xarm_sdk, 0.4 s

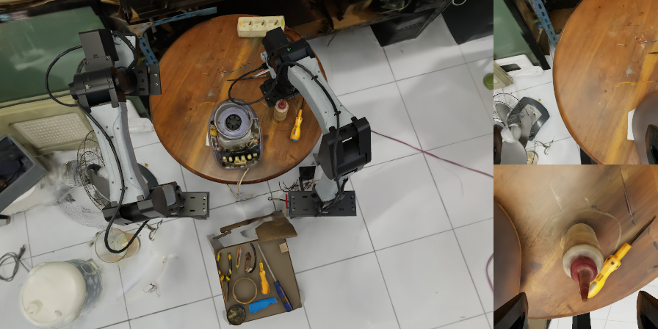R 298 -99 141, 0 0 -100, 40 -92 0, 74. L 284 272 306, 48 0 -88, 0 -100 0, 98. Camera -89 2 1104, 19 0 -98, -1 -100 0
right.set_servo_cartesian([297.7, -99.2, 141.2, -180.0, -0.3, 23.3])
right.set_gripper_position(639)
left.set_servo_cartesian([283.8, 272.4, 306.1, 179.9, -28.5, 0.1])
left.set_gripper_position(849)

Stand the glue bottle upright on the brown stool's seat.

right.set_servo_cartesian([294.3, -101.1, 142.1, -180.1, 0.7, 23.2])
right.set_gripper_position(649)
left.set_servo_cartesian([284.0, 272.2, 306.3, 179.8, -28.6, 0.1])
left.set_gripper_position(845)
